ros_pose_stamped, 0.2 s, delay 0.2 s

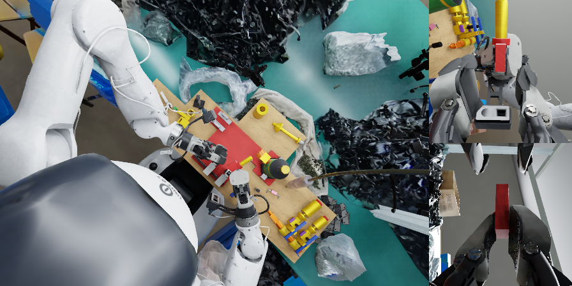R 272 -104 267, 54 81 24, -25 -13 96, 11. L 268 -42 273, 32 -95 -6, -23 -14 96, 34. Camera 241 -31 985, 6 6 -100, 69 -73 0
right_pose: {position: {x: 0.2718, y: -0.1043, z: 0.2672}, orientation: {x: 0.137, y: 0.599, z: 0.738, w: 0.278}}
right_gripper: {position: 0.0113}
left_pose: {position: {x: 0.2678, y: -0.0422, z: 0.2731}, orientation: {x: 0.727, y: 0.022, z: 0.198, w: 0.657}}
left_gripper: {position: 0.0343}

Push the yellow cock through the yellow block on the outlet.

right_pose: {position: {x: 0.2898, y: -0.1381, z: 0.2719}, orientation: {x: 0.113, y: 0.664, z: 0.703, w: 0.228}}
right_gripper: {position: 0.0000}
left_pose: {position: {x: 0.3103, y: -0.0291, z: 0.2654}, orientation: {x: 0.782, y: 0.039, z: 0.170, w: 0.599}}
left_gripper: {position: 0.0999}
